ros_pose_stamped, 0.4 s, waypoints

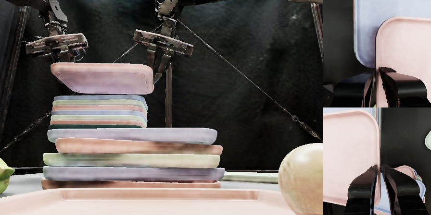R 195 42 243, 33 29 -90, 0 -95 -30, 4. L 204 275 246, 13 -26 -96, 1 -96 27, 5. Camera -310 15 36, 97 1 26, 0 -100 1
right_pose: {position: {x: 0.1950, y: 0.0424, z: 0.2428}, orientation: {x: -0.974, y: 0.024, z: -0.167, w: 0.151}}
right_gripper: {position: 0.0044}
left_pose: {position: {x: 0.2045, y: 0.2749, z: 0.2460}, orientation: {x: 0.989, y: 0.014, z: 0.063, w: 0.135}}
left_gripper: {position: 0.0047}

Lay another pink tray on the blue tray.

right_pose: {position: {x: 0.2582, y: 0.0662, z: 0.2308}, orientation: {x: -0.970, y: 0.058, z: -0.180, w: 0.151}}
right_gripper: {position: 0.0000}
left_pose: {position: {x: 0.2824, y: 0.2976, z: 0.2282}, orientation: {x: 0.988, y: -0.009, z: 0.061, w: 0.145}}
left_gripper: {position: 0.0000}
